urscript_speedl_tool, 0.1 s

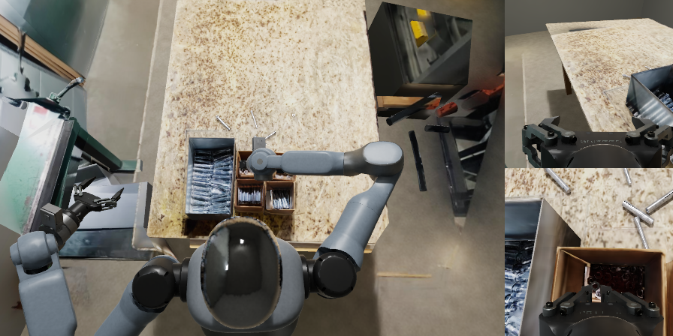R -17 1192 404, -21 94 26, 98 20 6, 12. L -466 976 274, 30 56 77, 93 1 -37, 103. Camera 1248, 1 95 32, 100 -1 0

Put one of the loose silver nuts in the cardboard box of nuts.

speedl(in_tool([-0.012, 0.009, 0.063, 0.00, 0.00, 0.00]), a=5) # right
rq_move(255) # right
speedl(in_tool([0.000, 0.000, 0.000, 0.00, 0.00, 0.00]), a=5) # left
rq_move(0) # left
